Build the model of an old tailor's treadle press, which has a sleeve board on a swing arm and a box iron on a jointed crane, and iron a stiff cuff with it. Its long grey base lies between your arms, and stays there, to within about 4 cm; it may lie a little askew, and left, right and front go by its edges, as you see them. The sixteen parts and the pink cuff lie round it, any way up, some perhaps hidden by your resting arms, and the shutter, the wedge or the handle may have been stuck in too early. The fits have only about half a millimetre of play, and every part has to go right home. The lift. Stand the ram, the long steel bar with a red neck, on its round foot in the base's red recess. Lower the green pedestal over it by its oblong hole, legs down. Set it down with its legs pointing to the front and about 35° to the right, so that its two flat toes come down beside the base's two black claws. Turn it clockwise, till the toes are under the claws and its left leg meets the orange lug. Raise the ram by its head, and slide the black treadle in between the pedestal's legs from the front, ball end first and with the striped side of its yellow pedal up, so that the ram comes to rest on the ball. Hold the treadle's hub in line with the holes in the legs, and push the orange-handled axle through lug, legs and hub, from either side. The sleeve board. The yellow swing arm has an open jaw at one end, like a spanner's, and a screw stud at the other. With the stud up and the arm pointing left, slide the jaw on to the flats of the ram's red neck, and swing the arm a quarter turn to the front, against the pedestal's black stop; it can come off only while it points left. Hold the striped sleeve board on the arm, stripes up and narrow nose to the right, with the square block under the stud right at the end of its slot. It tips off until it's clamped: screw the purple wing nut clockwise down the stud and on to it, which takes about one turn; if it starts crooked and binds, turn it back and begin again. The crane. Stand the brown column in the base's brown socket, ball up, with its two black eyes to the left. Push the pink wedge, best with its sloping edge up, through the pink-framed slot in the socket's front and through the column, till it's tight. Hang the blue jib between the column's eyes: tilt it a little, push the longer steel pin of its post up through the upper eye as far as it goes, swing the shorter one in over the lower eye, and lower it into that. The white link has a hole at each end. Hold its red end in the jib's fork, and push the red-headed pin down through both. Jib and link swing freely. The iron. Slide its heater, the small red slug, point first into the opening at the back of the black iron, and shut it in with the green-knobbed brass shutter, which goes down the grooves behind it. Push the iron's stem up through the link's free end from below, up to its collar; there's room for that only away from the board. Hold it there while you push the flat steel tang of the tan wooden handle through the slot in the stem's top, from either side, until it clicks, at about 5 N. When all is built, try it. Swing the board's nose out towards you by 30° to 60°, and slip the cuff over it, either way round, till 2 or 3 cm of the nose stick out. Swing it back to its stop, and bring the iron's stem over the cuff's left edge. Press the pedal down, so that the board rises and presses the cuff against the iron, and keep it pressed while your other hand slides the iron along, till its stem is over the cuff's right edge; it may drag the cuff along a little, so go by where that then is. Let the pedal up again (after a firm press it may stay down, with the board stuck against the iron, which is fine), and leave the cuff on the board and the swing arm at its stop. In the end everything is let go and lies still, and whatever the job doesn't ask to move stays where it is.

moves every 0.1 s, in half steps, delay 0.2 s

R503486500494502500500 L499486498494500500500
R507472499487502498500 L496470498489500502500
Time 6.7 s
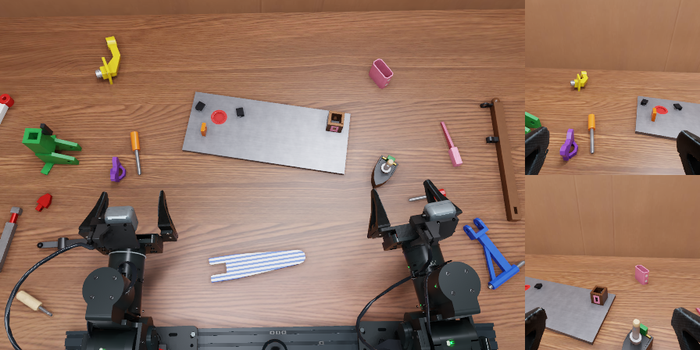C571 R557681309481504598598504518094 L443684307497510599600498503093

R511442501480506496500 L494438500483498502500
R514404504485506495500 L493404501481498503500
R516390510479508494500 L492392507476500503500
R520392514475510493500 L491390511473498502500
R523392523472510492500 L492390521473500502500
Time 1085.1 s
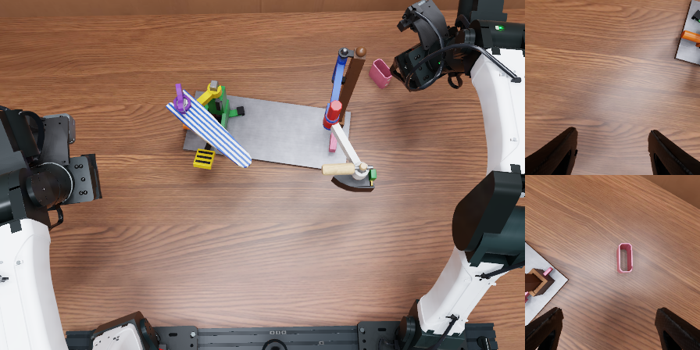C571 R569686373476586546585495553070 L424671312494589545599500512051

R507572508492496507500
R507562508495496507500
R505558506495496507500
R504558502492496507500
R503554500494496505500
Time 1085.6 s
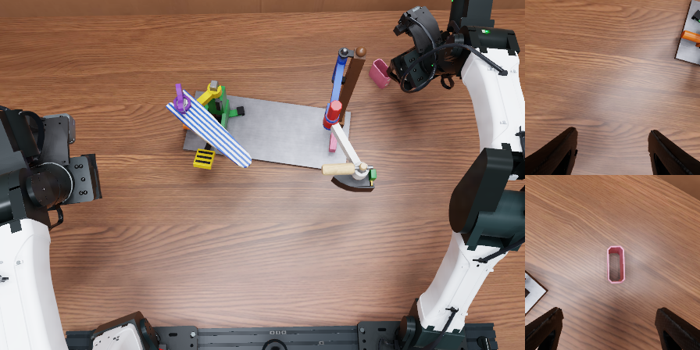C571 R570696379476586545585496553070 L424671312494589545599500512051

R503548503497496505500
R503544503497496505500
R502546499494496505500
R502544499494496505500
R501536502497496505500
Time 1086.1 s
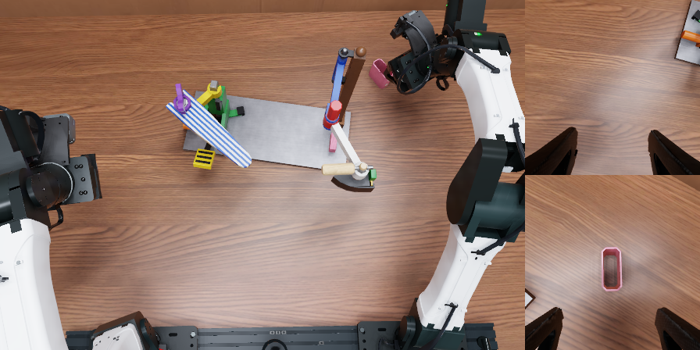C571 R570702381476586544585497553070 L424671312494589545599500512051

R503530503498496504500
R501526504500496506500
R503522503501496504500
R501518502501496504500
R502514499500496506500
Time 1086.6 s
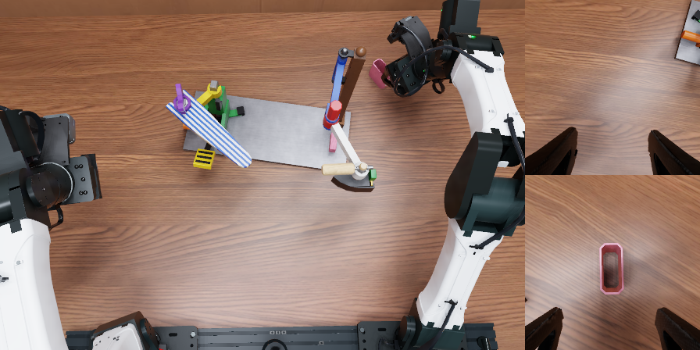C571 R571706382476587543585497553070 L424671312494589545599500512051

R502514496498496504500
R502514496498496504500
R502512496498496504500
R502512496498496504500
R502512496498496504500
R502512496498496504500
R502512496498496504500
R502510496
R502506496
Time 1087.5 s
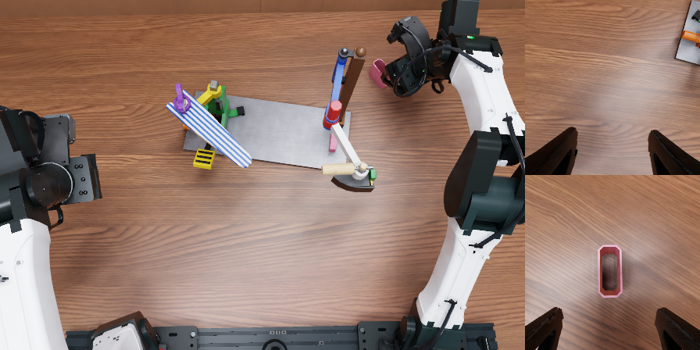C571 R570707382475587543584498554070 L424671312494589545599500512051

R500504497
R499504498
R499504498
R499504498
hold
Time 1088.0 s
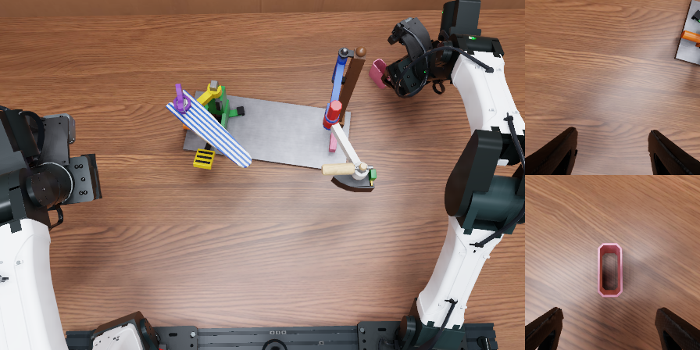C571 R571708382474587543584498555070 L424671312494589545599500512051

hold
hold
R498518504500500503489
R495532510500500503489
R492544515498500501494
R489544512
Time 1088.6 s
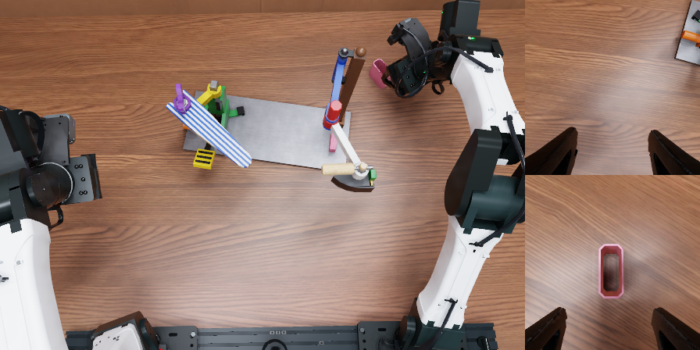C571 R570709383473586543584499555059 L424671312494589545599500512051

R488534511
R488518513
R488510513
R488510513
R486508515
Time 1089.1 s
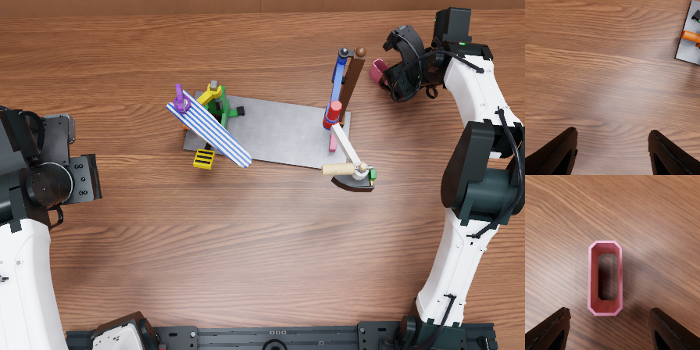C571 R571717384472587541583500555059 L424671312494589545599500512051

R486508515
R483506517
R486504518
R486498515
R489494512
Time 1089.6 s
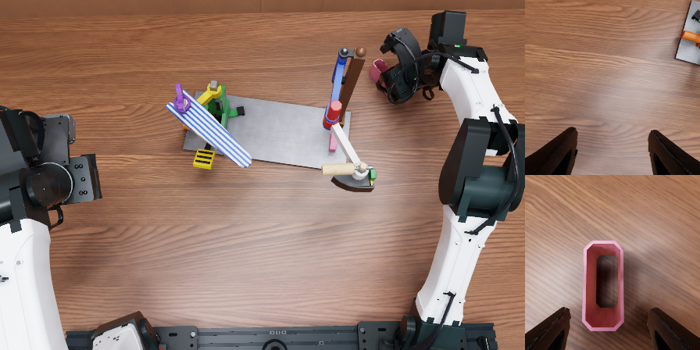C571 R570721385472587540583501555059 L424671312494589545599500512051

R491490511
R491490511
R491490511
R491490511
R491490511
R492492509
R495492510
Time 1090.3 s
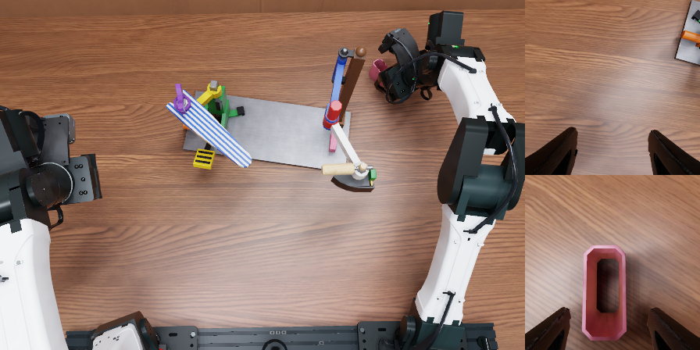C571 R569721385472587541583501555059 L424671312494589545599500512051

R497492508
R497494508
R495494507
R495494507
R495494507
R495494507
R495494507
R495494507
R495494507
R498496507
R501496504
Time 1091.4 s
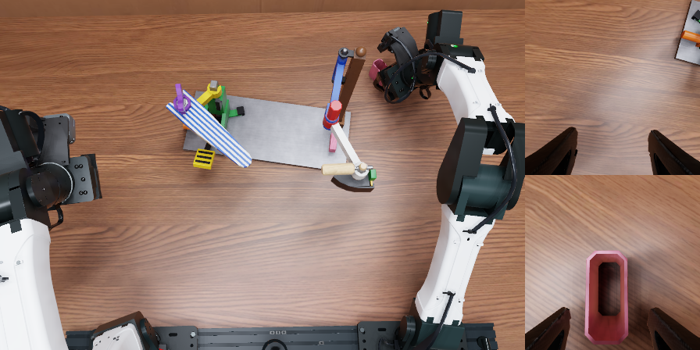C571 R568720386472587541583501555059 L424671312494589545599500512051

hold
hold
R503500500500500500460
R503500500500500500460
R503500500500500500464
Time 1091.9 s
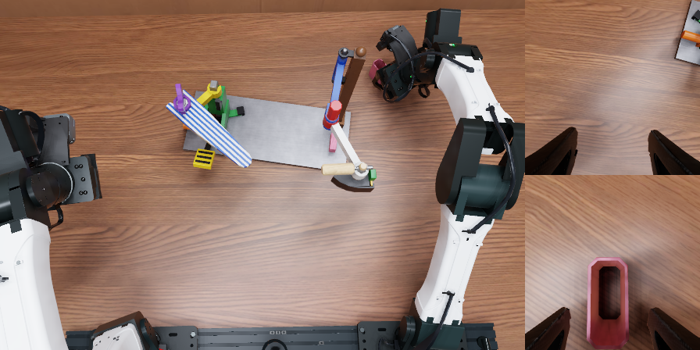C571 R568720386472587542584500555037 L424671312494589545599500512051

R503500500500500500477
R503500500500500500478
R503500500500500500478
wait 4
R500482500 L510496496506508500500
R500460500 L519492494511516501500
R499438490 L530488489518526500500
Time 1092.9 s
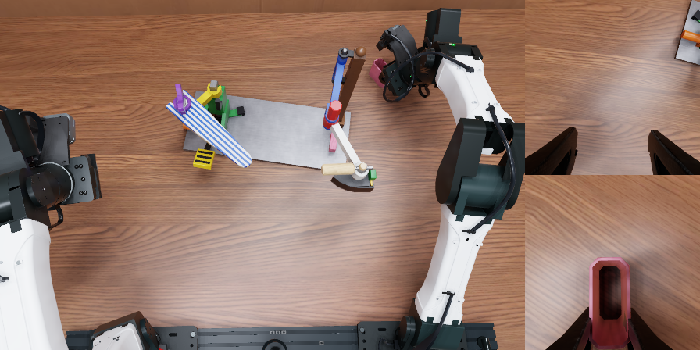C571 R568719387472587542584500555023 L424671312494589545599500512051

R497422481 L541486486524536500500
R494408466507498502490 L543488486524538500500
R491382460514496501490 L545490487521540500500
R490384455517494501490 L539494490517534498500
R485402444513492502490 L537496491516534500500
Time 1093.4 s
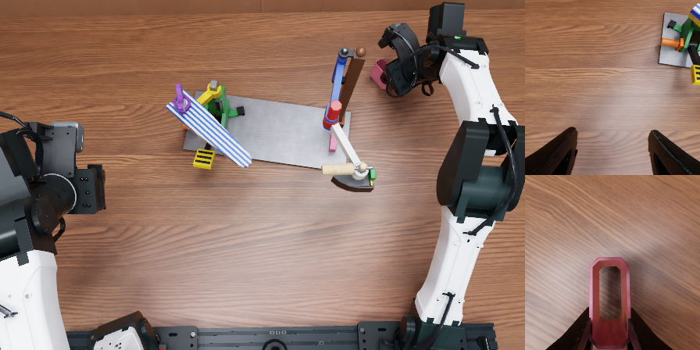C571 R568711383472587540584501555023 L429667310502581558600501495051

R483422432507490505490 L537496491518534500500
R482430428505490503490 L539494490518534500500
R479424425508488503490 L540492489518534500500
R478418423511486504490 L540492489518534500500
R477420425511486506490 L539492490518532500500
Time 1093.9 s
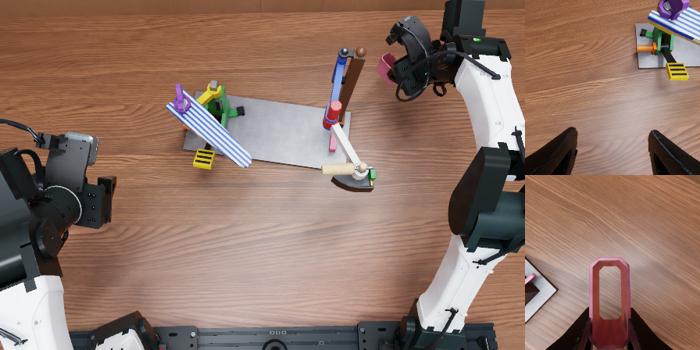C571 R566696373471585544582498558023 L435666309512574566597503478051

R475424423511484506490 L539492490521534500500
R474430419511484506490 L542492490521534500500
R476434420512484505490 L540492489520534498500
R474432419514482507490 L540492489520534498500
R473434417514482507490 L540492489520534498500
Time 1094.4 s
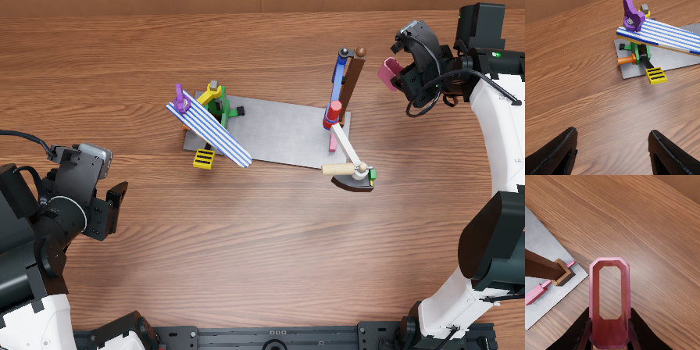C571 R562682361466581548577496563023 L441663307524566571592508462051

R474438419514480507490 L543492489521534500500
R473440417514480507490 L543490489521534500500
R472444416517478507490 L542490487521534500500
R471446419517478507490 L539490487520534498500
R469448416518476508490 L539490487521534500500
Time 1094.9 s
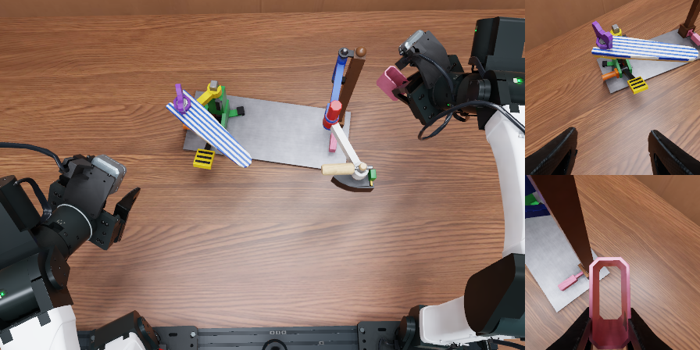C571 R558669348459575551570491570023 L446661305536558573584514448051

R467448414518474508490 L542490487523536499500
R467454417518474508490 L542492484523534499500
R464454420521472508490 L542490484523536499500
R460458415522470510490 L544486483523536499500
R464466423519472510490 L541488486523534499500
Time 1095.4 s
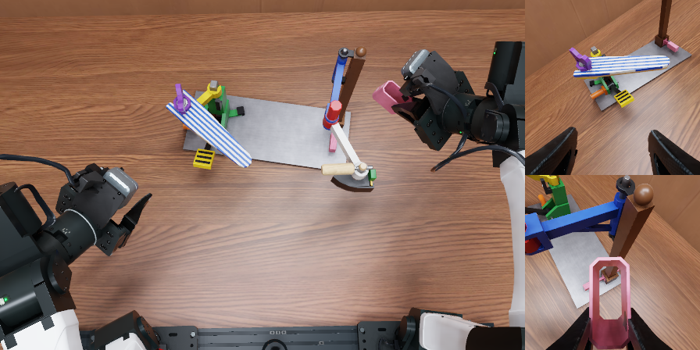C571 R553657335449567554560483578023 L452659303549549572573522436051

R460468424522470510490 L544490483523536499500
R456470422522466510490 L547488480524538497500
R463480434516472510490 L538490483521532497500
R457480436519470510490 L544490480521536497500
R451486432522466510490 L550488478524540497500
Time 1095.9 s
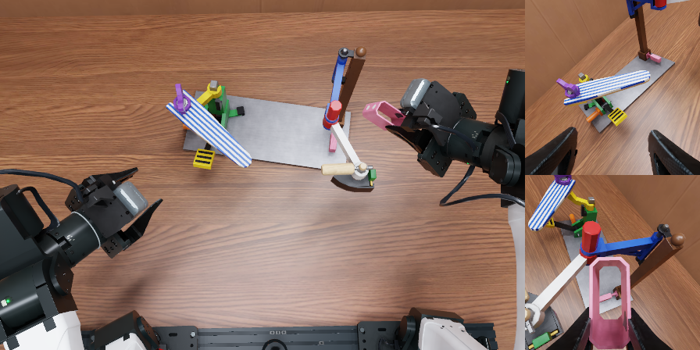C571 R546649323438557554547473584023 L458656301561540569561533427051

R441486427526462512490 L557488477527546498500
R434484428532458512490 L558488476527548495500
R429490432530458513490 L555488475527548495500
R426498434527458513490 L554486474529548496500
R423506437525460513490 L554484474530546498500
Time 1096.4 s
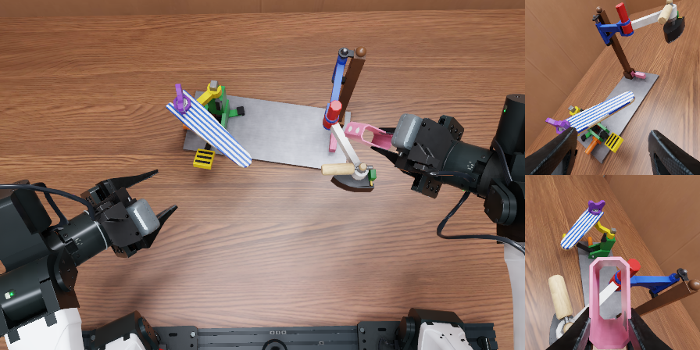C571 R537645314425544549532458585023 L466653298576531558542545421051

R422512438525460513490 L553480472533546498500
R422520441521462511490 L551478474533546495500
R420528442515464511490 L550476475533546495500
R448528455505476509490 L535476480526534496500
R450534461504480507490 L533472479529530496500
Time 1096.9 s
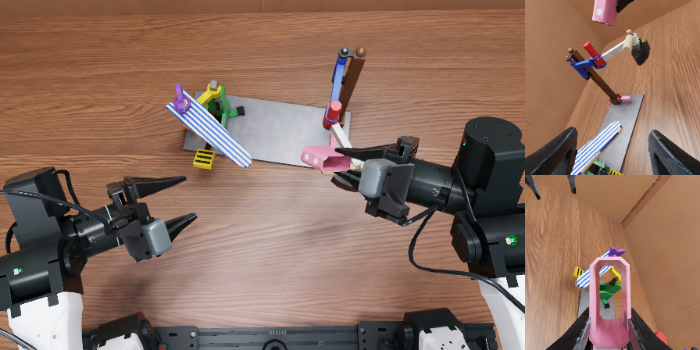C571 R520644305411527535512438578023 L475652295589524539519557420051

R447532464508480506490 L533470479529530496500
R451534466505482503490 L531472481526528496500
R462536475501490502490 L525474483523524496500
R469534482501494502490 L524476485517522495500
R471538485498494501490 L521478484517520495500
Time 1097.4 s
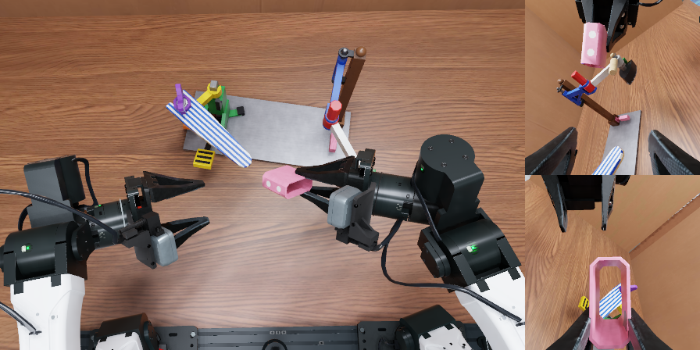C571 R508646299405520523503431572023 L479650293594520527507567426051

R482536492 L516478488514516495500
R486536493495500497490 L512480489512510495500
R486532493 L509482489509508495500
R486532493496500498490 L509484489505506493500
R492530494 L509484489505506493500
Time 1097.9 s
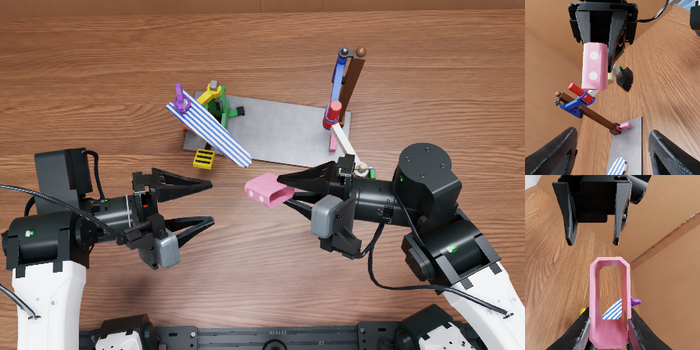C571 R503648297404518519500428570023 L481650293596520522502570428051

R493532495496500498490 L508484488503506495500
R491530492 L508488488499506493500
R489534494496500498490 L508488488500506494500
R495532494 L508488488500506494500
R499530496493502498490 L508488488500506494500
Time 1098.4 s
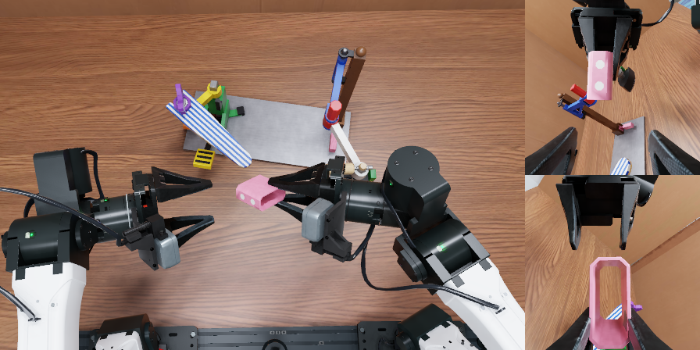C571 R500649297403517517499427568023 L481649293596519522502571430051

R502526496495502497490 L508488488500506494500
R503524495495502497490 L508488488500506494500
R503524495495502497490 L508488491500506494500
R502522493495502497490 L508486491502506493500
R503522495495502497490 L508488491502506493500
R503522495 L508488488500506494500
R503522495 L508488488500506494500
R503522495 L506488489500506494500
R503522495496502498490 L508488491500506494500
R503522495 L508486491503506495500
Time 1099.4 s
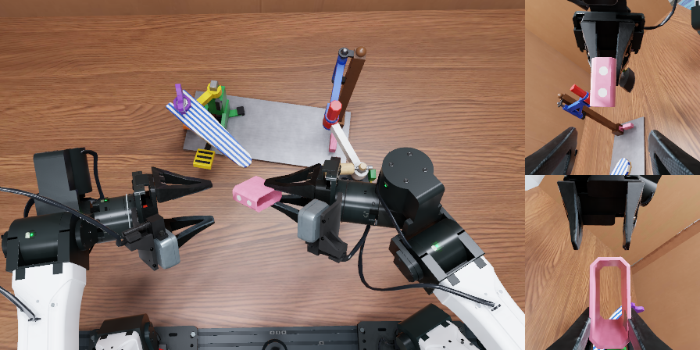C571 R499650297403517518499427568023 L481649292596519522502571429051

R503522495495502497490 L508486491503506495500
R503524495493502498490 L508486491503506495500
R503522495495502497490 L508486491503506495500
R503524495495502497490 L508486491503506495500
R503522495495502497490 L508486491503506495500
R503522495495502497490 L508486491503506495500
R503522495495502497490 L505488493502504496500
R505522493 L503490495
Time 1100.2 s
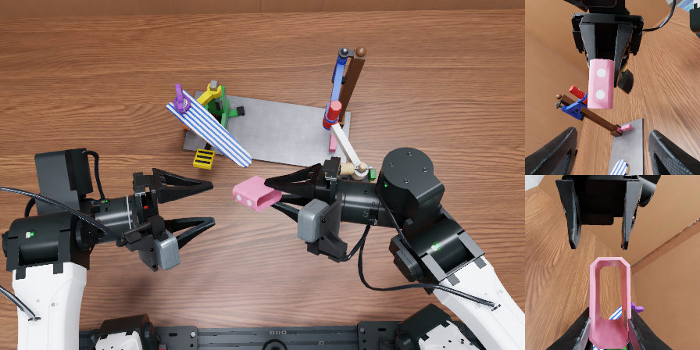C571 R499650297403517518500427568023 L481649292596518521502571429051

R505522493 L502494496
R503520495 L502496496
R502516493 L503496497
R502516493 L503496497
R503516495 L500496497
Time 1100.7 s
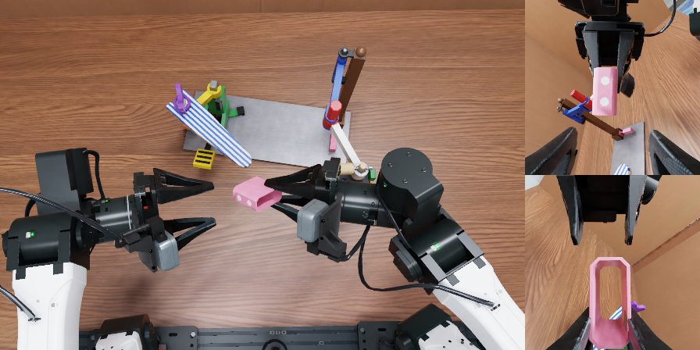C571 R499650297403518518499428569023 L482648292596517520502571430051

R505516493
R505516493
R505516493
R505516493
R505516493
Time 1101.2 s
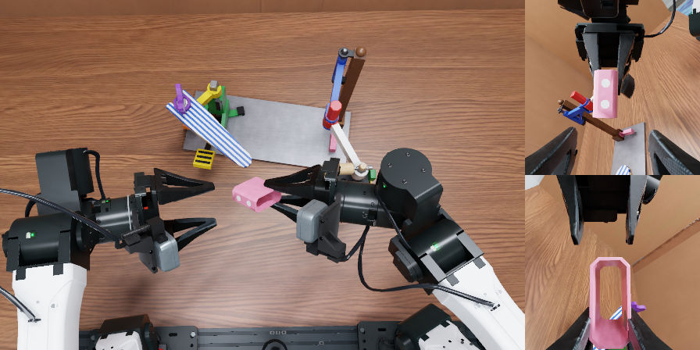C571 R499650297403518518499428569023 L482648291597517520502572430051

R505510496
R502504496
hold
hold
hold
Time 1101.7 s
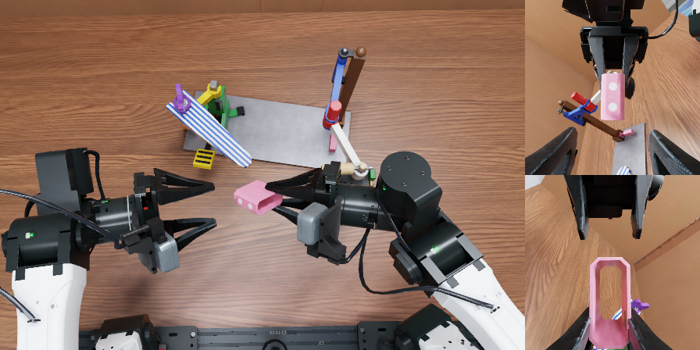C571 R500652296404519518499429570023 L482648291597517520502572430051

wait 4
L508498503
L515494508501500502500
L525496502
L531508499486498502500
L535522501477496501500
L534532505474492501500
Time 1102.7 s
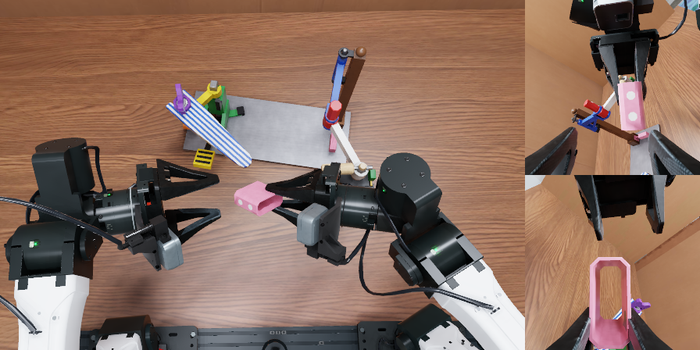C571 R500653296404519518499429570023 L485643293597514519500579439051

L525534507472490501500
L519534510473490502500
L518530511479490503500
L518530511484492503500
L515530511484492503500
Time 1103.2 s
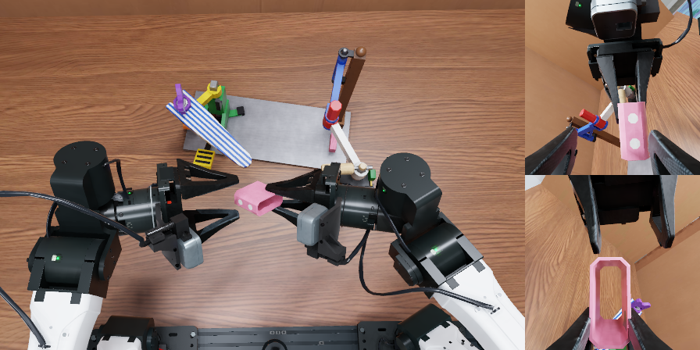C571 R500653296404519518499429570023 L491644293597514518500577436051

L514528509487492503500
L515528511490492504500
L515528511490492504500
L509526511490492504500
L504524510491492502500
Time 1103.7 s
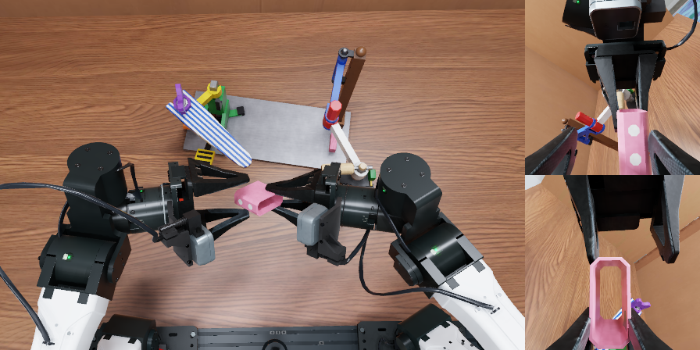C571 R500653297404519519500429570023 L494645293597515517500575434051

L501524510493492504500
L502524509494492502500
L502524509495492504500
L502524509495492504500
L502524509495494504500
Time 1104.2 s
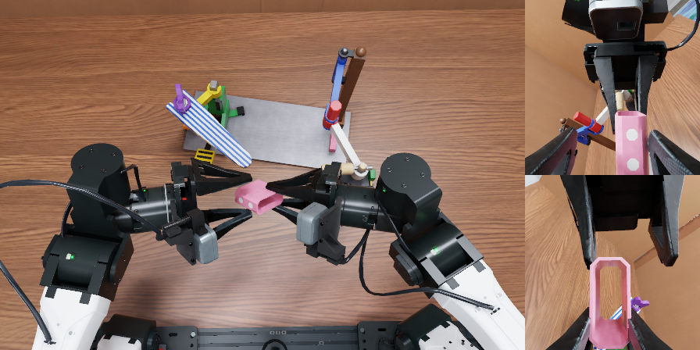C571 R500653297404519519500429570023 L495645293597515518501574433051

L502524509495494504500
L502524509495494504500
L502524509495494504500
L502522509495494504500
L501518507495494504500
R501500504 L500512506497496503500
R501500507 L500510503
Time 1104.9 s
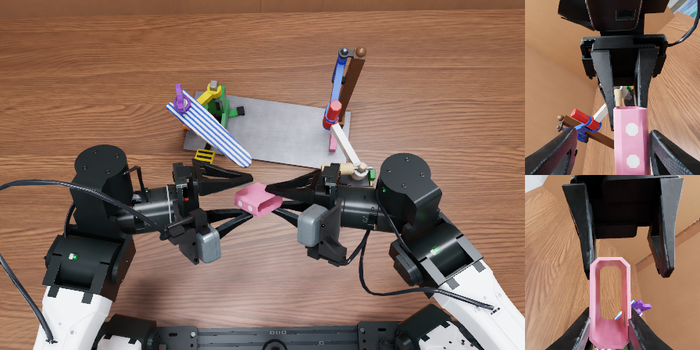C571 R500652296403519517498429570024 L495647294597516519501574432051

R501500507 L500508503
R501500507 L500508503
R501500507 L500508503
R501500507 L500508503
R501500507 L500508503
R502500506 L500508503
R501500504 L498506501
R501500504 L500504500
R501500504
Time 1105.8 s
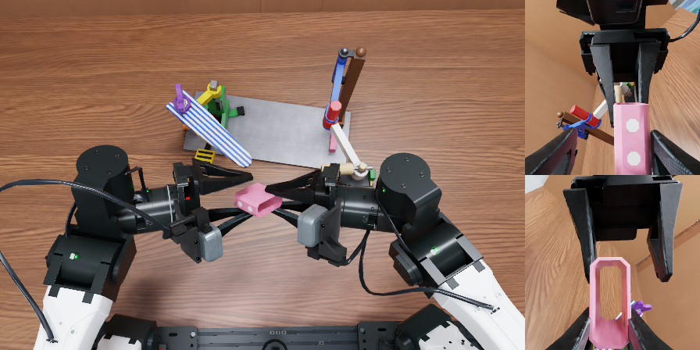C571 R500653296403519517498429570024 L495647295596517520501573432051

R501500504
R501500504
R501500504 L500504494
R501500504 L500504494
R501500504 L501506492497500497500
R501500504 L502506490
L502504487497500497500
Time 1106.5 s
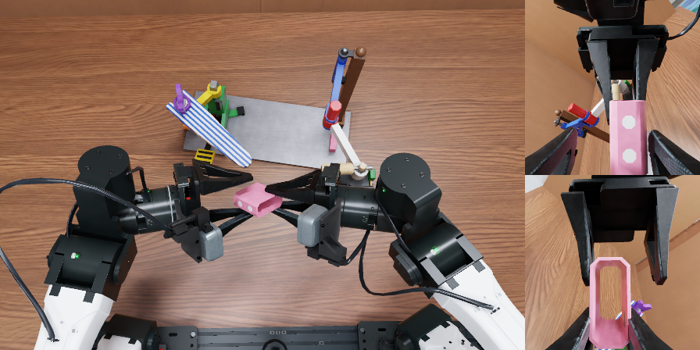C571 R500653296403519517499429570024 L495649295596518521501572431051

L504502489
L502498493
L499496496
L500494497
L500494497
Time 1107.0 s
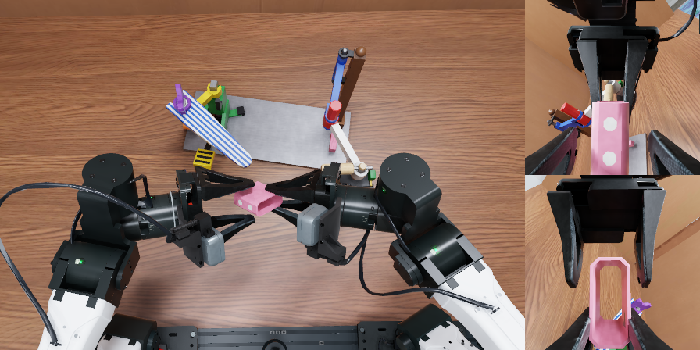C571 R500653296403519518499429570024 L495651293596517520502571429051

L500494497
L500494497
L500494497
L500494497
L500494497
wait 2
L499498498499500498460
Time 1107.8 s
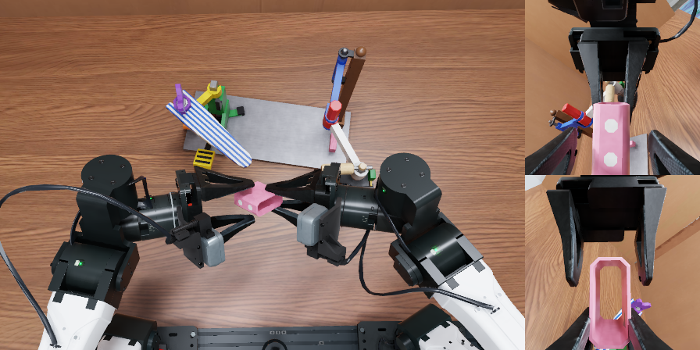C571 R500653296403519518499429570024 L495650293596517520502571430051

L499498498499500498460
L499500498500500500470
L499500498499500498477
L499500498500500500477
L499500498497500500477
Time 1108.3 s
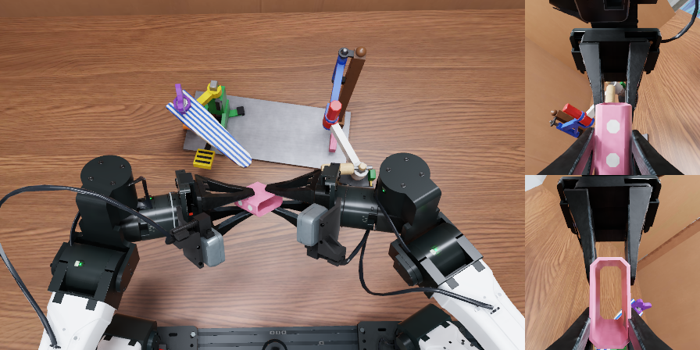C571 R500653296403519518499429570023 L495650293596517521503572430023

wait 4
R500500500500500500536
R502500499500500500536
R502502499500500500526
L500496500
R512500495 L500496500
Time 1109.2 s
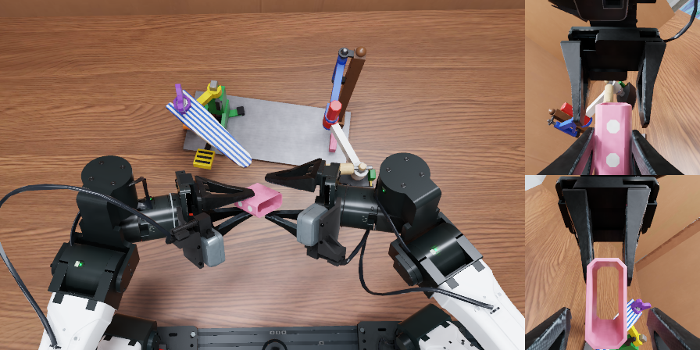C571 R500653296403519518499429570058 L495650293596517521503570429023

R523498493 L500496500
R538496488 L500496500
R545492482 L500496500
R544492480499492498500 L500496500
R541492483499492498500 L500496500
R532486494490496495500 L503506516513500499490
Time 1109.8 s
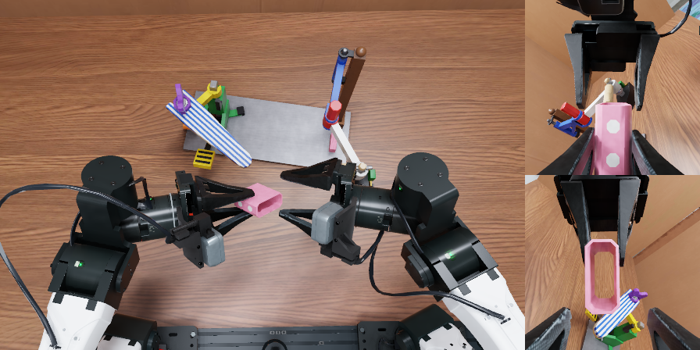C571 R507653296405521521501431573058 L495650293596517521503570429023

R524476500485502492500 L506518532521500500490
R516474512478506490500 L507540544530500503490
R514482522477512489500 L508562552529498506490
R516488531474516486500 L508570552535498507490
R516490534471518485500 L507572550539496508490
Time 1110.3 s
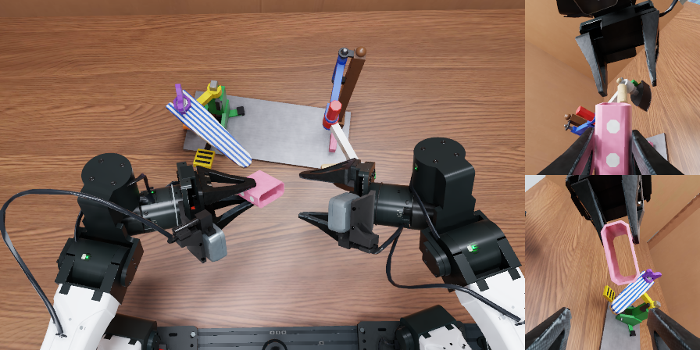C571 R513654298408533520499446584058 L497652299597512522504582442023

R517492538470520484500 L503570543541494507490
R519494537470522484500 L502570538542494508490
R519494537470522484500 L501570528539494508490
R519494537467522484500 L500570527539492508490
R519494537466522485500 L497566518539492508490
